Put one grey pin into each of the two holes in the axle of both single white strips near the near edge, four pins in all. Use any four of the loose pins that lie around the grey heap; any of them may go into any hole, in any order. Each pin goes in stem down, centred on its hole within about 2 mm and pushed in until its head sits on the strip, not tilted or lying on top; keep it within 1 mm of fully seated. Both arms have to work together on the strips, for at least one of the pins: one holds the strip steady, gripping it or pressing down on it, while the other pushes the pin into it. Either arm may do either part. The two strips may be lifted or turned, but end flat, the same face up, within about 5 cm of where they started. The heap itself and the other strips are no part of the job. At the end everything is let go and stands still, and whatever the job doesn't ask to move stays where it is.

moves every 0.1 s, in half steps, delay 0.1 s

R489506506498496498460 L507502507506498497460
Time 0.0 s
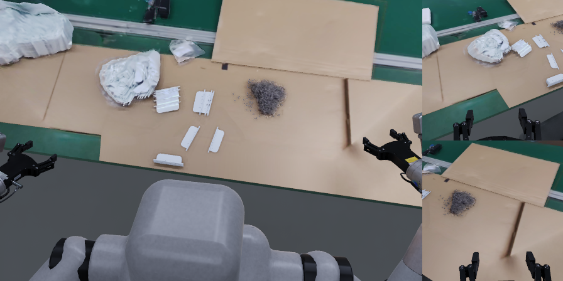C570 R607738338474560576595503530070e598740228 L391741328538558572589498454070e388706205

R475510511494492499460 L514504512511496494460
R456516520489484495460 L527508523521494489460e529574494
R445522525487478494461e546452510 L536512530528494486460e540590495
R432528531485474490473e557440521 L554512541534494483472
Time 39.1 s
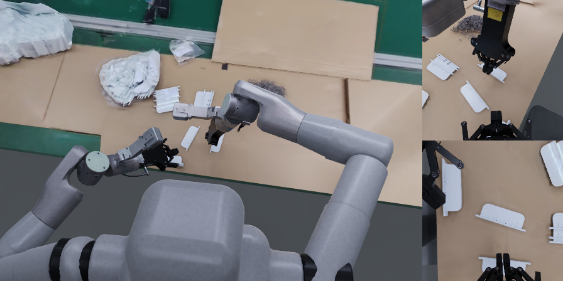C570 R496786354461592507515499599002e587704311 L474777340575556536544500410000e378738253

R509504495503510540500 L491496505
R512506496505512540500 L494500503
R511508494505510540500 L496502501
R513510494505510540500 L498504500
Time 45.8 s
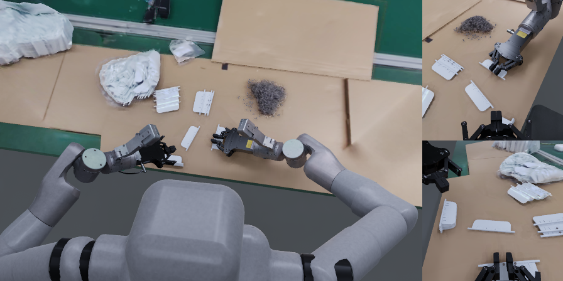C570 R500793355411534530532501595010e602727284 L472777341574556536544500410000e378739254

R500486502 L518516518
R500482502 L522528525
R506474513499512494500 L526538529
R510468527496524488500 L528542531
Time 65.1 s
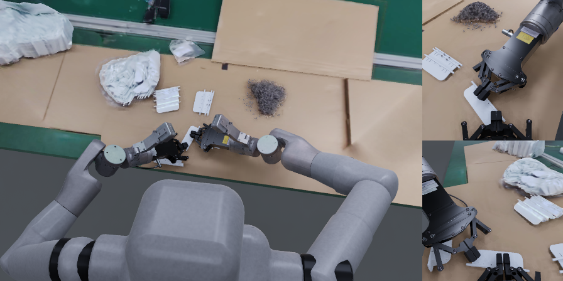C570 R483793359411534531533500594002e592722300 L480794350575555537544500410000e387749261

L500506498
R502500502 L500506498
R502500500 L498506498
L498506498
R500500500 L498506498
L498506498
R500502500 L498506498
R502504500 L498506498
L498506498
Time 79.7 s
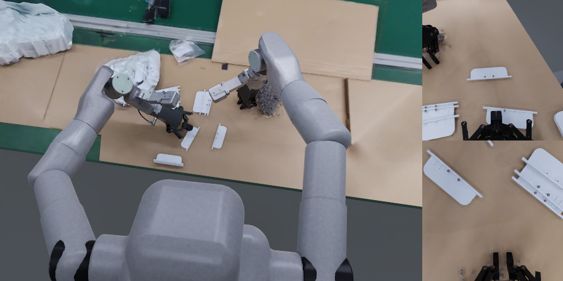C570 R524795385481598491456500590012e558699322 L484791362578556473468500405000e403734310

R509502505
R508500503
R510500503
R511500505
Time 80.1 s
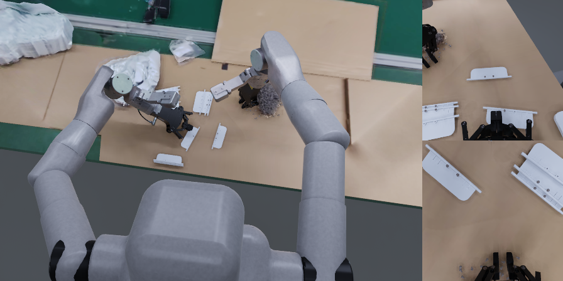C570 R525795386481598491456500590012e558700322 L484791362578556473468500405000e403734310

R513502506
R511502505
R504502501
hold
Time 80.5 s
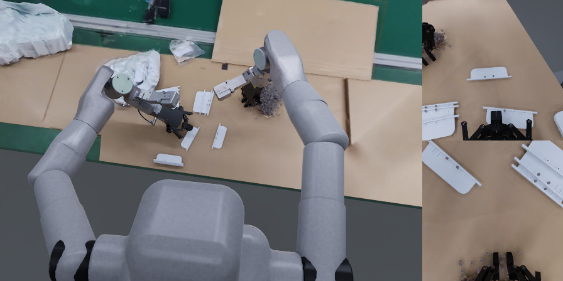C570 R527796387481598491456500590012e558701322 L484791362578556473468500405000e403734310

hold
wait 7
R500500500500500500494
R500502500500500500494
hold
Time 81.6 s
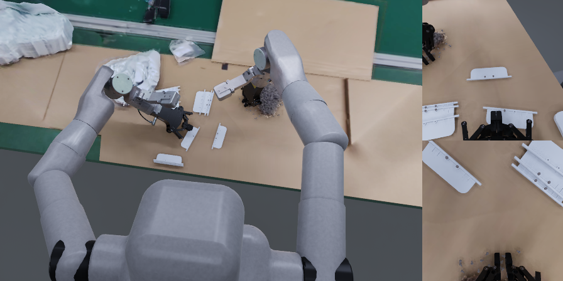C570 R527796387481598491456500590004e558701322 L484791362578556473468500405000e403734310

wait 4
R500496500
hold
hold
R502498502
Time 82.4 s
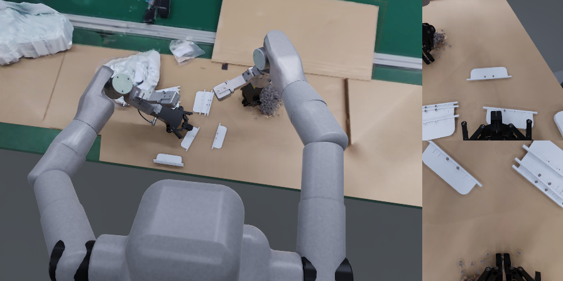C570 R527796387481598491456500590004e558701322 L484791362578556473468500405000e403734310

R502498502
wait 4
R500496500
R500494500
R500486502
R500482500
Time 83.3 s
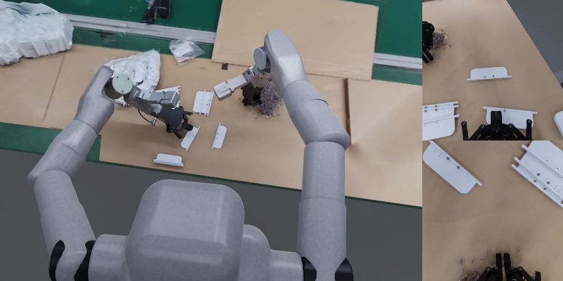C570 R527794387481598491456500590004e559699322 L484791362578556473468500405000e403734310

R486482488500510500500
R471484476500520500500
R464498469498520500500
R464510470500520500500
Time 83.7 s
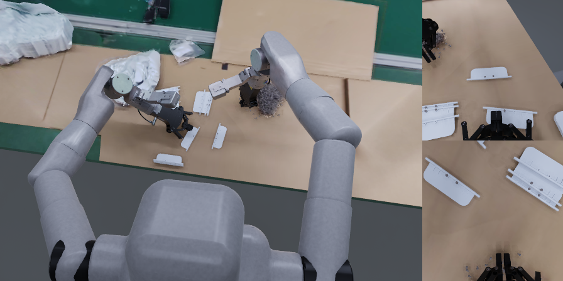C570 R523792383481598493468500595004e563695321 L484791362578556473468500405000e403734310

R479514481500512500500
R493510491
R500508500
R500508498
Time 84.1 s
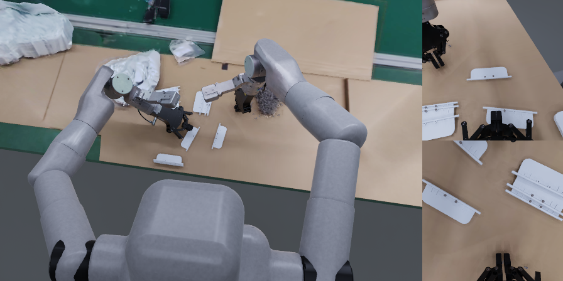C570 R520794381480598495473500596004e565694321 L484791362578556473468500405000e403734310

R498506498
R498504498
R498502498
R498502498
R498502498
R498502498
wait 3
R500500500500500500507
R500498500500500500507
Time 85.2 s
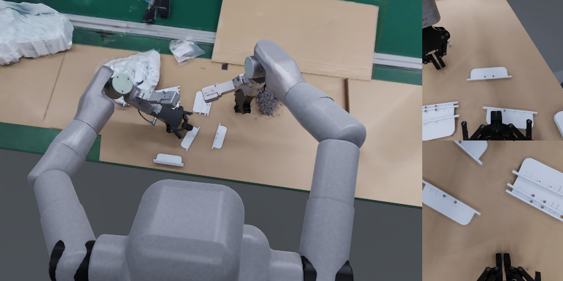C570 R520795381480598495473500596005e564694321 L484791362578556473468500405000e403734310

R500494500500500500505
R500490500
R500490500500486500500
R502490500500472500500
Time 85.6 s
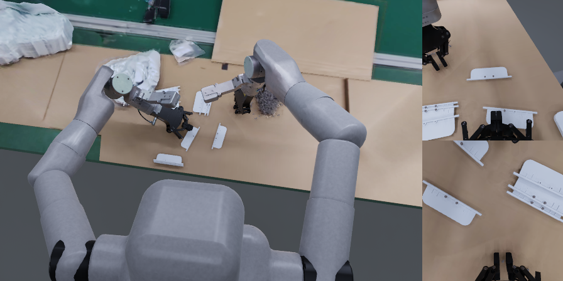C570 R520794380480598493468500595010e564694321 L484791362578556473468500405000e403734310

R502496502500476500500
R502502502500484500500
R502506500500492500500
hold
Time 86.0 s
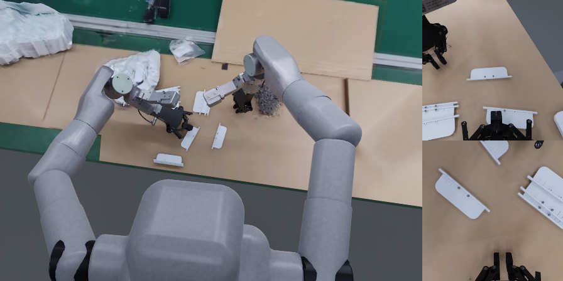C570 R520794380481598491456500590010e562694322 L484791362578556473468500405000e403734310

hold
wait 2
R502502502
R501506504
R500508502
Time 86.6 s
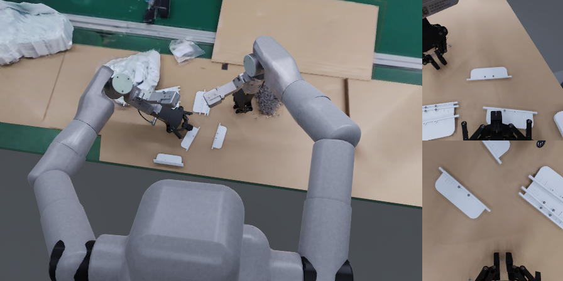C570 R520794381481598491456500590010e562695322 L484791362578556473468500405000e403734310

R500510500
R500508500
R500506500
hold
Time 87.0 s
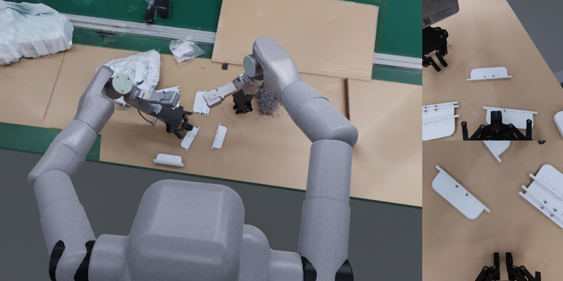C570 R520796381481598490456500590010e561696322 L484791362578556473468500405000e403734310

hold
R500502500500500500495
R500502500500500500495
hold
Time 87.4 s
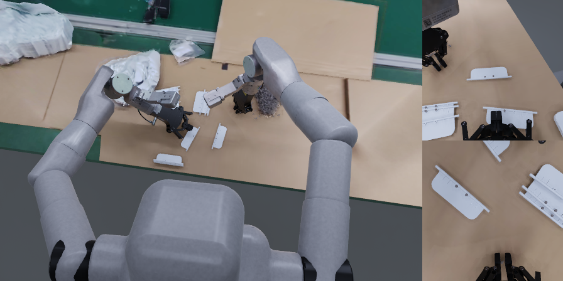C570 R520796381481598490456500590004e561696322 L484791362578556473468500405000e403734310

hold
hold
R500502500
R500500500
R500496500
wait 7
R502498500
R502494500
R500486500
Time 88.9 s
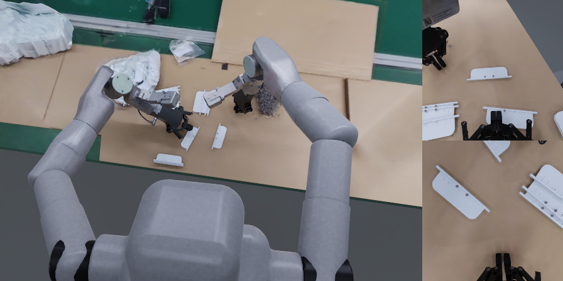C570 R520795381481598490456500590004e561696322 L484791362578556473468500405000e403734310

R500482500
R501478504502504500500
R503478508502506500500
R508484515500512502500
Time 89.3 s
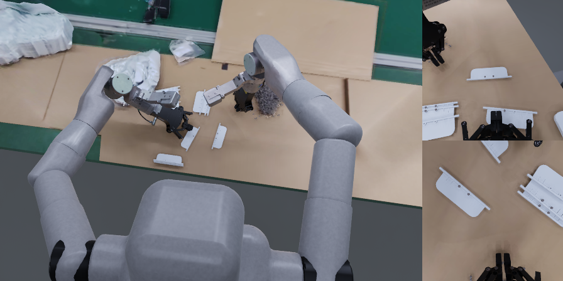C570 R521791381481598491458500591004e562694322 L484791362578556473468500405000e403734310

R513490520500520500500
R515504522500520500500
R512516517500516500500
R507524507500510500500
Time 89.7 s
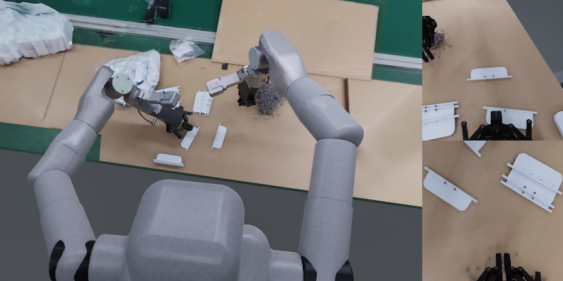C570 R524791386481598494470500595004e562694322 L484791362578556473468500405000e403734310

R498524502500504500500
R496520501
R496516499
R498512498
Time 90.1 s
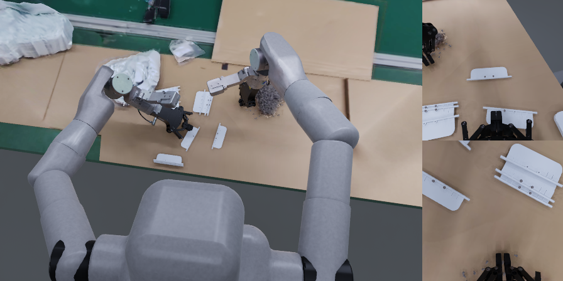C570 R524794386480598495472500596004e561697322 L484791362578556473468500405000e403734310

R498510498
R498508498
R498506498
R498504498
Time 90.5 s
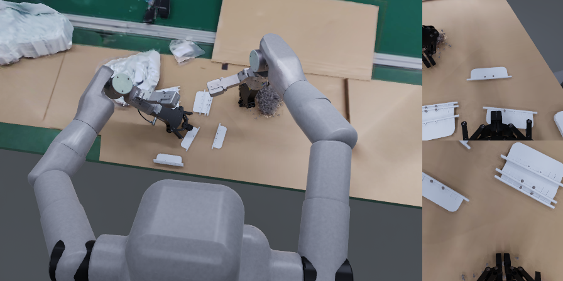C570 R524795386480598495472500596004e561698322 L484791362578556473468500405000e403734310

hold
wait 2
R500502498498500500507
R500498498498500500507
R500492502500500502505
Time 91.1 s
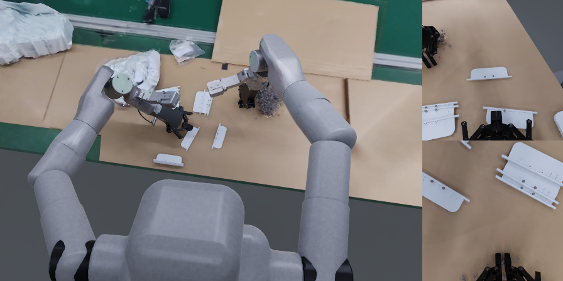C570 R524796386480598494472500596009e561698322 L484791362578556473468500405000e403734310

R498486502
R503480504500510502500
R503478504500520502500
R507480505501536506500
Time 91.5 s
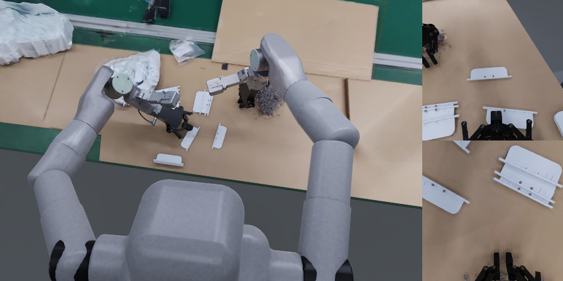C570 R524793386479598495479500598010e564696321 L484791362578556473468500405000e403734310

R507482505499548508500
R512484502499560510500
R510486503502568512500
R514488500502568512500
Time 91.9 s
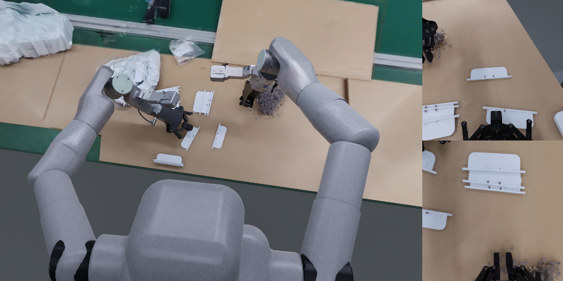C570 R525791387473596507523499597010e574695318 L484791362578556473468500405000e403734310

R514490500504568512500e576538464
R514496496504570512500e573560456
R509502491504570516500
R511506489506568511500
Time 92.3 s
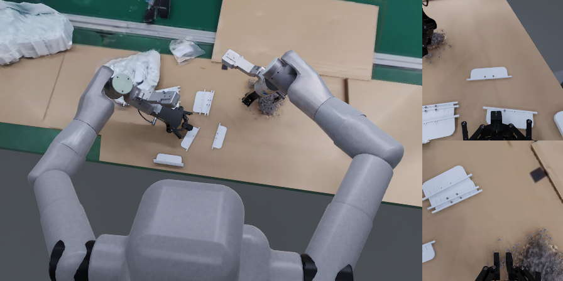C570 R528789389475593527569498573010e586703311 L484791362578556473468500405000e403734310

R510508487505568509500
R508510487505570509500
R512512486507574509500
R512512486507566507500
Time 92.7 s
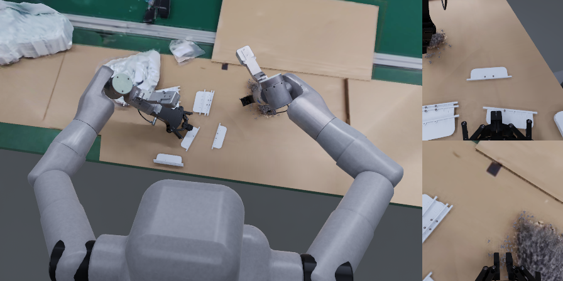C570 R530788390487590542594498533010e591716304 L484791363578556473468500405000e403734310

R508514485503554504500
R499514490503532504500
R493510495503518504500
R497506496500508502500
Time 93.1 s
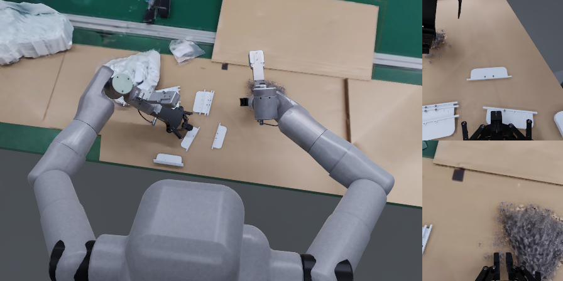C570 R532791388498588547600500504010e590722302 L484791363578556473468500405000e403734310

R496500499
hold
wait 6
R499504508502498500500
R498506516504492499500
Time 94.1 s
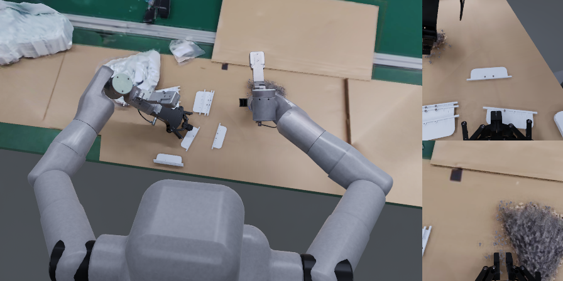C570 R531791388497588548600501505010e589723302 L484791363578556473468500405000e403734310

R500510518504490499500
R500510518506492499500
R502508512
R501508506
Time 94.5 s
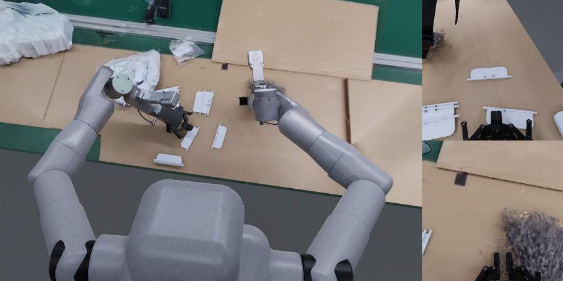C570 R531793391494586550599500510010e589723302 L484791363578556473468500405000e403734310

R499504504
hold
hold
hold
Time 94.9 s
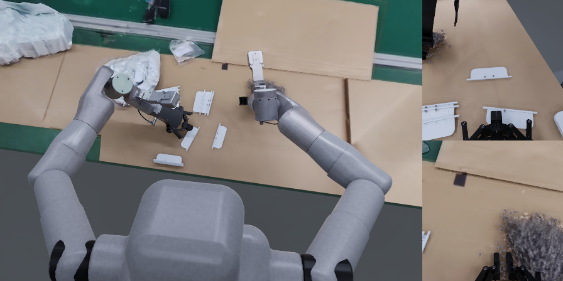C570 R531794391495586550599500510010e589723302 L484791363578556473468500405000e403734310

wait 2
R500502502
hold
R500504500
R500504500
R500506500
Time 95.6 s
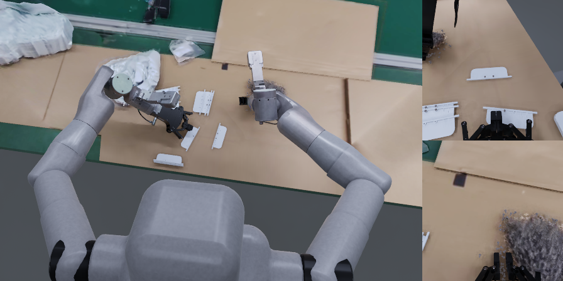C570 R531794392495586550599500510010e588723302 L484791363578556473468500405000e403734310

R500506500
R500506498
R499504496
R499506496
R499506496
R501504496
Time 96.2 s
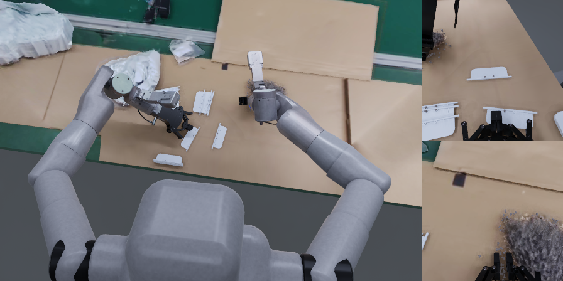C570 R531795392495586550599500510010e588723302 L484791363578556473468500405000e403734310

R500504498
R500504498
hold
hold
hold
R502500498
R502498498
hold
hold
R502500498
R502502498
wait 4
R500502500498500500495
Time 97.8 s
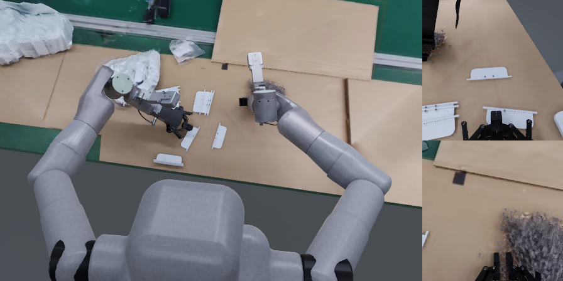C570 R531795391495586550599500510010e589723302 L484791363578556473468500405000e403734310

R500502500498500500495
hold
hold
hold
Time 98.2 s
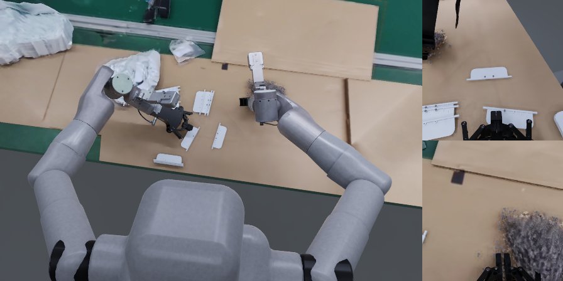C570 R531795391495587550599500510004e589723302 L484791363578556473468500405000e403734310

hold
hold
R498496500
R500496500
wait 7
R500494502
R500492502
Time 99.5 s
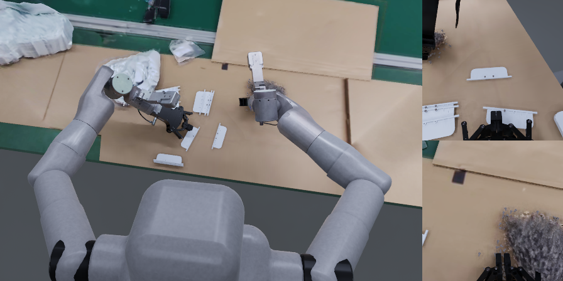C570 R531795391495587549599500511004e589723302 L484791363578556473468500405000e403734310

R500486502
R500482500
R480482483
R459486465
